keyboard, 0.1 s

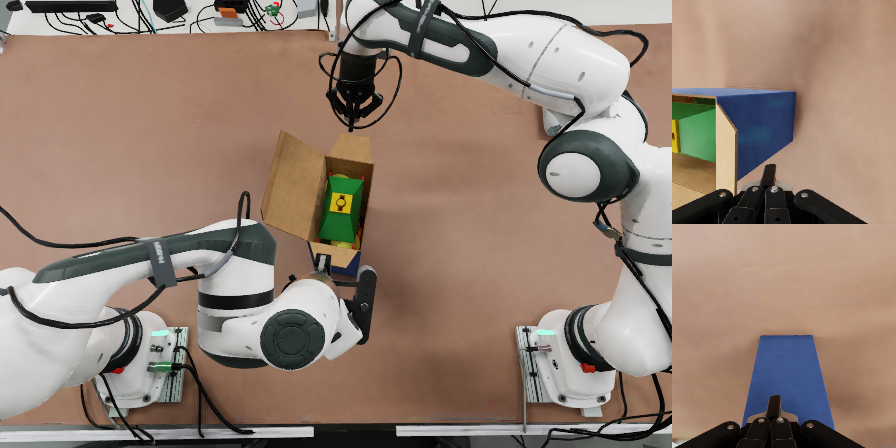R 25 791 540, -8 90 -43, 98 0 -19, 0. L -35 777 173, 7 92 39, -14 40 -91, 0. Camera 1039, -1 94 35, 100 1 0

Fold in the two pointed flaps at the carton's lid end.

R> a1 r4 s8 L> d1 r3 w7
